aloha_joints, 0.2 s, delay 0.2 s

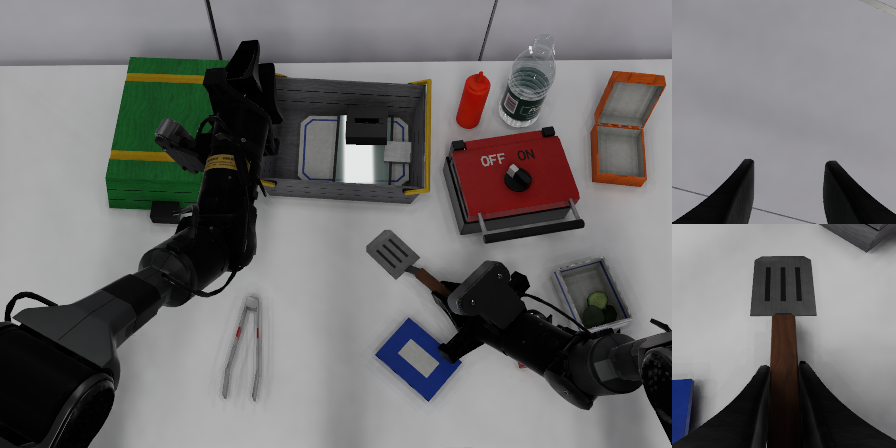R joints 18 115 -29 -29 -45 4, 336 -121 27, 59 57 -57, 69 -72 0, 14. L joints -28 112 -66 -26 -48 -90, 525 113 268, 99 -15 3, 2 33 95, 35. Camera 17 24 924, 43 0 -90, 0 -100 0
[-0.488, 1.957, -1.152, -0.458, -0.832, -1.576, 0.35, 0.309, 2.007, -0.500, -0.503, -0.784, 0.069, 0.14]

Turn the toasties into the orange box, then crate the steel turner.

[-0.487, 1.942, -1.143, -0.461, -0.821, -1.572, 0.34, 0.266, 1.824, -0.444, -0.626, -0.682, 0.184, 0.06]
